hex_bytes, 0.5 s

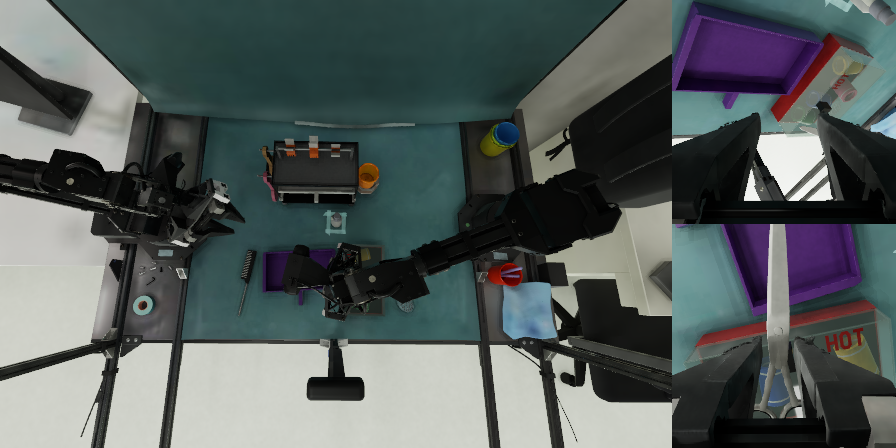R 8 631 4, -16 98 7, 23 -3 97, 17. L -216 562 118, 58 81 -9, 72 -45 53, 34. Camera 783, 1 98 21, 100 -1 0

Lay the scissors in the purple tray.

9FC7A2AD189380E550FFF8008008008008008007EC
